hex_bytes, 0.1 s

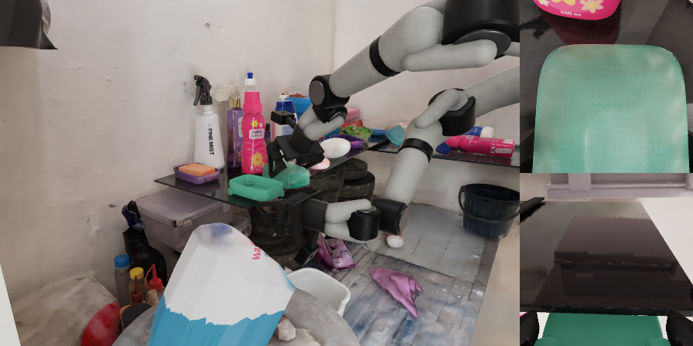R 25 291 708, -77 0 63, -63 0 -77, 71. L 62 263 836, -31 82 48, 85 1 52, 77. Camera 574, 0 31 95, 100 0 0

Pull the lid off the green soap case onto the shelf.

80080080080080080046A80D7F57FB80380980A492
